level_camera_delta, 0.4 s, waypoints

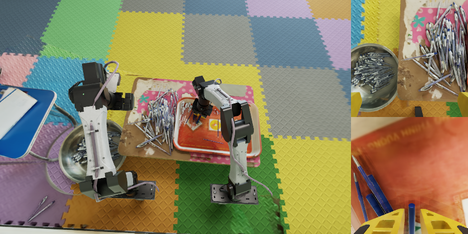R 141 959 516, 0 100 -1, 90 0 -43, 14. L -222 667 416, 4 88 48, 100 -1 -5, 94. Camera 984, 1 89 46, 100 -1 0

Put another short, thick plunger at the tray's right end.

R500521498496500499489 L500500500500500500500
